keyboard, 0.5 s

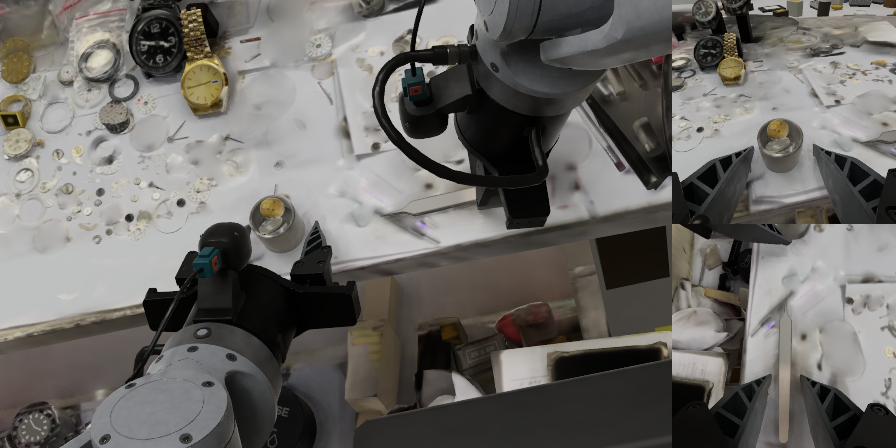R -111 842 401, -34 94 -4, -13 -1 99, 23. L -255 846 376, 4 58 81, 100 1 -5, 49. Camera 854, -23 89 40, 97 25 0

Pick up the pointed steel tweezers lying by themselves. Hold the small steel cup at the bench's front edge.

R> d1 r18 L> r13 s15
